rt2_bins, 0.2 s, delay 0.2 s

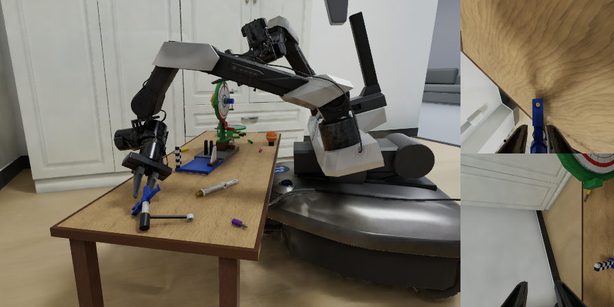R 331 132 601, 93 2 -37, -37 -3 -93, 28. L 404 485 344, -14 75 -65, -66 -56 -50, 20. Camera 76 1048 600, 21 -95 -25, -98 -21 0

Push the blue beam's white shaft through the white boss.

0 128 128 128 128 128 128 179 128 131 125 128 128 128 200
